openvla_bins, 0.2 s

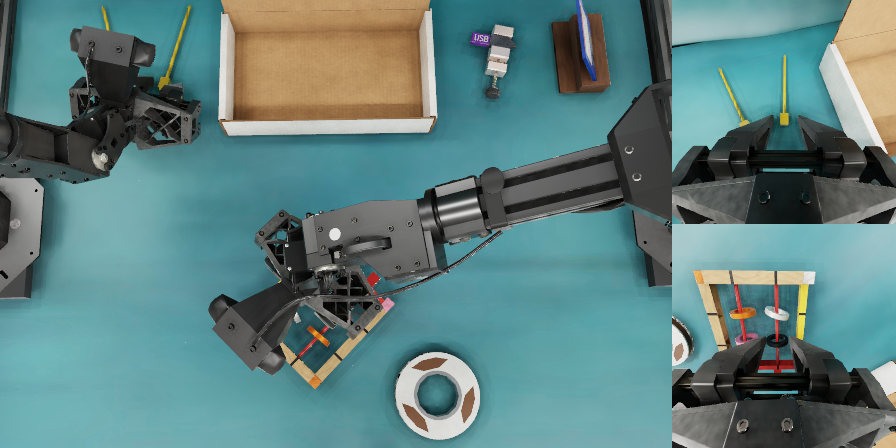R -24 74 727, -7 28 96, -71 -68 15, 34. L -229 -181 805, 17 -57 80, 98 21 -5, 36. Camera 766, 0 -21 -98

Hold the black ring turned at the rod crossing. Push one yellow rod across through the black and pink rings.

128 128 127 128 128 128 137 129 128 128 128 128 129 142
